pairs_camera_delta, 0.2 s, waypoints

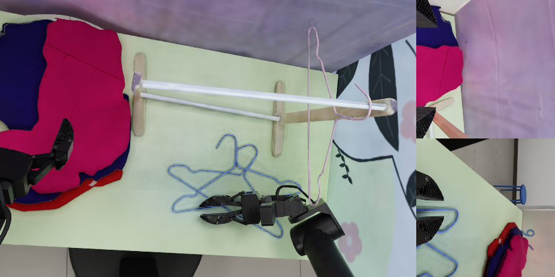R -10 201 918, -97 11 21, -11 -99 3, 22. L -302 -49 569, 2 -75 66, 95 23 23, 105. Camera 943, 22 -5 -97

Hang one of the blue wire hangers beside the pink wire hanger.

R: position x=-7 y=-1 z=+16 rotation rx=-0.1 ry=+0.2 rz=+0.1 grip=-1
